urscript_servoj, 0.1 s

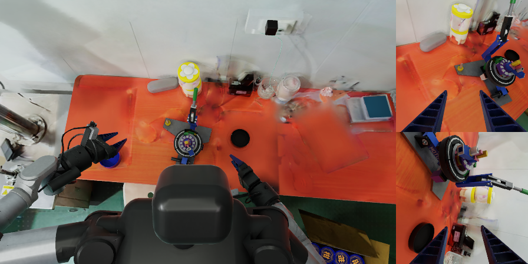R joints 42 -48 9 -137 85 -8 -73, 266 -176 182, 74 56 -38, 30 23 92, 50. L joints 55 96 27 -126 2 -16 7, 347 262 254, 62 -61 -49, -59 -78 23, 50. Camera 41 -34 1244, 31 0 -95, -1 -100 0
servoj([0.7395, -0.8409, 0.1657, -2.3934, 1.4756, -0.1422, -1.2731]) # right
rq_move(132) # right
servoj([0.9670, 1.6783, 0.4748, -2.2013, 0.0284, -0.2733, 0.1202]) # left
rq_move(133) # left

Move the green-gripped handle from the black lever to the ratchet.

servoj([0.8269, -0.8628, 0.0706, -2.3983, 1.2671, -0.1810, -1.0498]) # right
rq_move(131) # right
rq_move(131) # left
